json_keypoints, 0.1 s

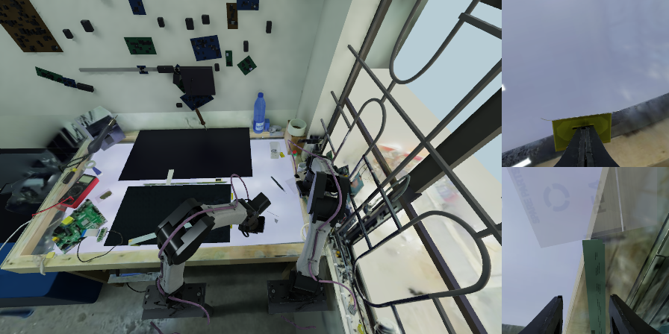R 393 -327 33, -4 1 -100, 22 -97 -2, 31. L 241 -81 16, 10 -23 -97, -23 -95 20, 0. Camera -92 -28 878, 62 -4 -79, -4 -100 2
{"right": {"points": [397.0, -328.1, 153.3, 386.8, -302.2, 33.8, 398.3, -352.2, 33.0]}, "left": {"points": [228.2, -53.8, 131.8, 238.3, -90.4, 17.6, 242.8, -71.4, 13.6]}}

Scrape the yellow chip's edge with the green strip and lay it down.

{"right": {"points": [393.3, -334.8, 157.6, 387.6, -309.8, 37.5, 402.1, -359.8, 37.7]}, "left": {"points": [226.9, -52.4, 130.3, 236.2, -87.7, 15.5, 240.7, -68.5, 11.8]}}
